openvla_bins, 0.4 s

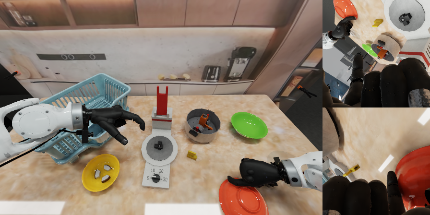R 325 275 550, 3 57 82, 98 13 -13, 72, tips -32 -110 192, -24 -191 192, -10 -141 106, 3 -138 95, 18 -131 88. L -97 91 429, 72 67 -19, 52 -34 78, 64, tips -25 116 187, -20 195 186, -14 141 92, 4 140 85, 17 139 82. Camera 615, 0 -70 -71

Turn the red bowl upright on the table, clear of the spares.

126 139 117 128 128 128 204 128 128 128 128 128 128 128 128 128 128 128 128 128 128 128 126 125 129 149 130 140 178 128 128 128 128 128 128 128 128 128 128 128 128 128 128 128
